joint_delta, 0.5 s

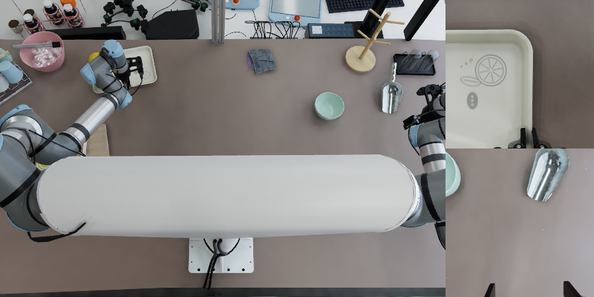R joints 89 -102 102 -86 137 -7, 413 -793 209, 2 5 -100, 18 -98 -4, 88. L joints -59 -131 -49 -120 -126 34, 711 434 25, 0 0 -100, -98 -21 0, 10. Camera -187 21 1591, 35 -2 -94, -2 -100 1

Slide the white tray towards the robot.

L601617229598555398490
